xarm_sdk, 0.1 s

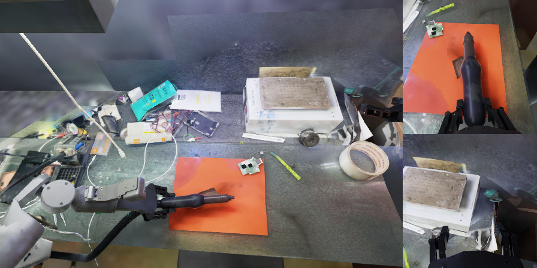R 468 -326 197, 78 23 -58, 26 -96 -3, 72. L 248 177 48, 12 -82 -56, -99 -15 0, 33. Camera 130 42 631, 49 10 -86, 7 -99 -8
right.set_servo_cartesian([468.0, -325.6, 197.1, -177.2, -54.3, 13.1])
right.set_gripper_position(850)
left.set_servo_cartesian([247.5, 177.3, 48.4, -179.8, -55.8, -81.7])
left.set_gripper_position(390)

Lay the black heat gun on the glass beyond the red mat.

left.set_servo_cartesian([255.7, 187.3, 48.4, -179.7, -55.7, -78.1])
left.set_gripper_position(0)
